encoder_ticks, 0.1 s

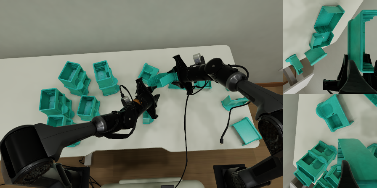R joints 16 104 -64 52 33 34, 391 -104 197, 34 54 -77, -73 -36 -58, 42. L joints -53 99 -50 -53 -20 -92, 313 -24 216, 67 -51 -54, 73 35 58, 29. Camera 25 8 852, 40 3 -91, -1 -100 -4
2234,3228,1315,2635,2423,2434,42,1444,3173,1481,1445,1822,1003,29

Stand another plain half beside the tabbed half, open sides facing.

2234,3228,1315,2635,2423,2434,0,1469,3239,1430,1563,1821,900,30
